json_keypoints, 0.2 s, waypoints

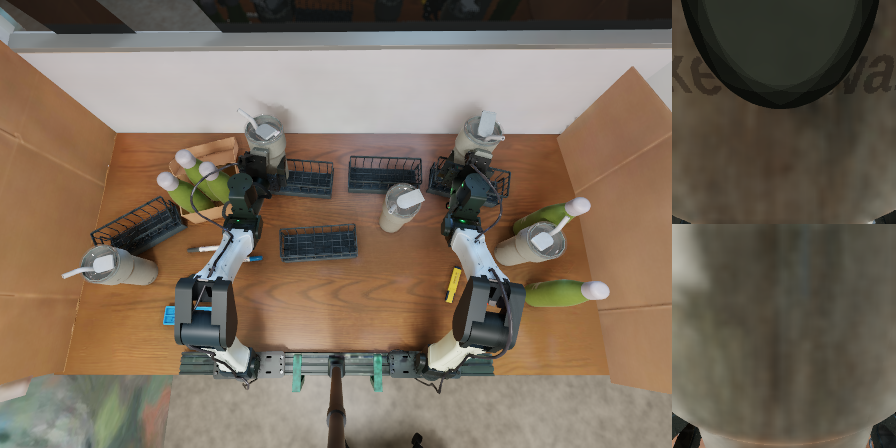R 559 -367 201, 93 -29 -24, -30 -95 1, 82. L 566 190 200, 95 -20 -24, -20 -98 3, 81. Camera 149 2 981, 27 0 -96, 0 -100 0
{"right": {"points": [448.1, -331.6, 230.3, 574.3, -318.2, 201.0, 544.0, -415.1, 201.9]}, "left": {"points": [452.2, 214.3, 229.1, 555.6, 140.1, 201.3, 576.3, 239.4, 198.4]}}

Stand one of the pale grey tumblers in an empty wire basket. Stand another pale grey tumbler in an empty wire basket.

{"right": {"points": [452.9, -332.8, 228.0, 572.9, -339.7, 198.3, 554.2, -397.8, 198.8]}, "left": {"points": [455.7, 214.7, 224.9, 563.5, 160.4, 197.3, 576.0, 219.5, 195.9]}}
